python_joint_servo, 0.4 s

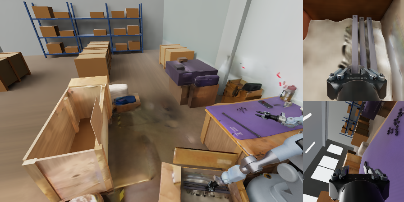R joints -155 -27 95 112 152 18 -20, 569 -71 763, 75 66 -6, 17 -28 -95, 44. L joints 47 -38 51 -47 -148 -19 -16, 197 655 155, 17 48 -86, 94 -33 0, 21. Camera -421 1371 1718, 83 -18 -53, -22 -98 0
right.servo_j([-2.704, -0.476, 1.651, 1.953, 2.661, 0.312, -0.345])
right.gripper.move(0.044)
left.servo_j([0.820, -0.670, 0.890, -0.820, -2.589, -0.333, -0.271])
left.gripper.move(0.021)

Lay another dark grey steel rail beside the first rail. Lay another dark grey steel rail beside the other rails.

right.gripper.move(0.045)
left.servo_j([0.820, -0.680, 0.890, -0.800, -2.586, -0.332, -0.268])
left.gripper.move(0.000)
